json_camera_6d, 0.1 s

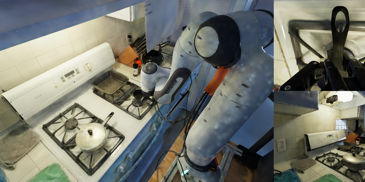R 67 47 994, 2 45 89, -62 71 -34, 22. Camera 780, 0 -73 -68
{"arm": {"position": [0.067, 0.047, 0.994], "rotation": [0.786, 0.546, -0.291, -0.618, 0.708, -0.341], "gripper": 0.022}}

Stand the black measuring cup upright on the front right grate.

{"arm": {"position": [0.064, 0.052, 1.006], "rotation": [0.784, 0.550, -0.289, -0.621, 0.703, -0.346], "gripper": 0.049}}
